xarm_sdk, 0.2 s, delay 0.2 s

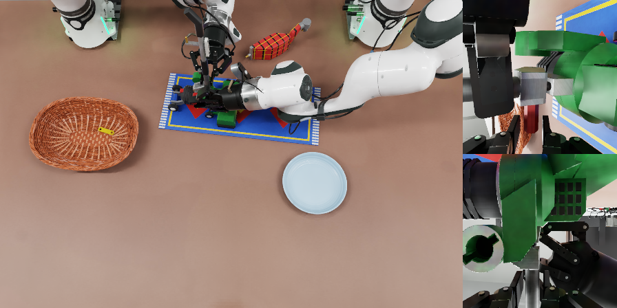R 292 -71 156, 99 -12 -8, 12 99 -2, 26. L 343 -108 112, -12 -89 -44, 4 44 -90, 28. Camera 844 27 1039, -33 -2 -94, -2 100 -2
right.set_servo_cartesian([291.9, -70.8, 156.1, -166.3, 85.6, -173.2])
right.set_gripper_position(252)
left.set_servo_cartesian([343.2, -108.4, 111.9, -116.1, -1.1, 173.0])
left.set_gripper_position(264)

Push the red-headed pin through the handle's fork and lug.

right.set_servo_cartesian([290.9, -70.2, 156.4, -166.1, 85.6, -172.9])
right.set_gripper_position(251)
left.set_servo_cartesian([355.9, -111.3, 111.6, -116.4, -11.9, 177.7])
left.set_gripper_position(268)
